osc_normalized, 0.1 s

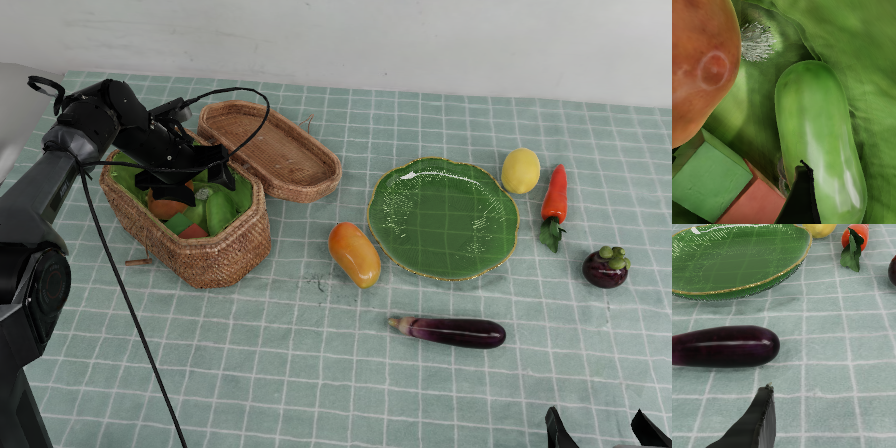R 168 -279 117, 92 10 -38, 7 -99 -9, 99. L 463 246 110, 22 -33 -92, 17 -91 37, 66. Camera -14 3 739, 56 6 -82, 10 -99 0

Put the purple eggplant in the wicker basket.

[0.000, 0.000, 0.000, 0.000, 0.000, 0.000, -1.00, -0.032, -0.047, 0.087, 0.019, -0.053, -0.060, -0.35]
